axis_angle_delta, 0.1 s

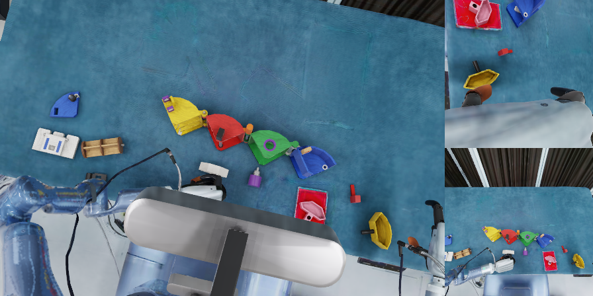R 314 -428 208, 45 29 -85, 89 -3 46, 82, tips 0 84 130, -8 154 136, -13 79 74, -29 85 66, -47 88 59. L 319 52 33, 57 -3 -82, -8 -100 -2, 27, tips -2 101 113, 15 128 134, 23 76 92, 36 81 76, 55 87 71. Camera 216 -5 1103, 18 4 -98, 23 -97 0

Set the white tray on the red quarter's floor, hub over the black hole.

right position: 0.0 0.0 0.0; gripper: 8.9; thumb: 0.0 0.1 -0.1; index: 0.0 0.0 0.0; little: 0.0 0.0 0.0
left position: 0.2 0.0 -0.6; rotation: -0.25 0.36 0.90 0.2; gripper: 3.4; thumb: 0.0 0.0 0.0; index: 0.0 -0.1 0.0
